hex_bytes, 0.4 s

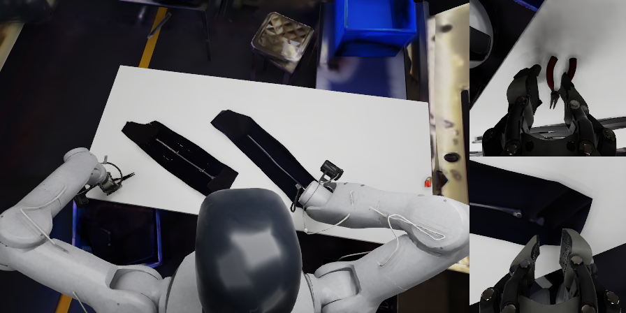R 285 1054 230, 21 94 28, 80 0 -60, 27. L -479 1125 288, 0 100 1, -56 0 83, 24. Camera 1144, -1 94 34, 100 1 0

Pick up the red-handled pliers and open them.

800800800800800800C5180A802866800800800CD3
